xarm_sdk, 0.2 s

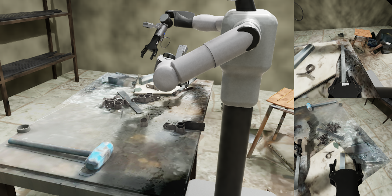R 525 -355 173, 30 58 -75, 89 -46 0, 70. L 269 -173 72, -16 -75 -65, -98 20 0, 20. Camera 37 1234 565, 27 -89 -37, -96 -29 -1
right.set_servo_cartesian([525.4, -355.5, 173.2, -179.8, -41.0, 62.4])
right.set_gripper_position(844)
left.set_servo_cartesian([269.3, -173.1, 72.1, 179.8, -49.7, -101.5])
left.set_gripper_position(241)

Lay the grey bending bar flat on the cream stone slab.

right.set_servo_cartesian([525.5, -355.5, 173.0, -179.9, -41.0, 62.3])
right.set_gripper_position(850)
left.set_servo_cartesian([298.8, -234.5, 71.7, 180.4, -50.0, -95.4])
left.set_gripper_position(0)
